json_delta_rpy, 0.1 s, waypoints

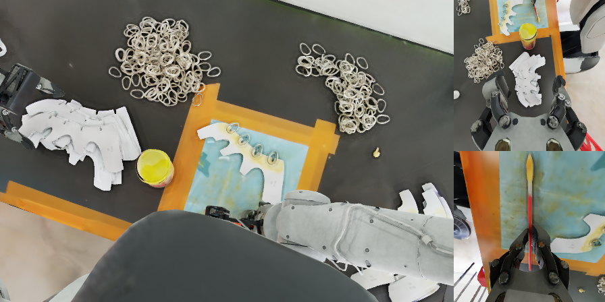R 229 -24 11, -9 30 -95, 97 26 -1, 5. L 254 375 186, -2 -74 -67, -100 3 0, 90. Camera 181 7 1038, 16 7 -98, 38 -92 0

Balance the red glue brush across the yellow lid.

{"right": {"position": {"x": 5.4, "y": 13.1, "z": 30.0}, "rotation": {"roll": 0.2, "pitch": -0.4, "yaw": 0.0}, "grip": 0.00}, "left": {"position": {"x": -0.3, "y": 0.4, "z": -0.1}, "rotation": {"roll": 0.1, "pitch": -0.1, "yaw": -0.3}}}
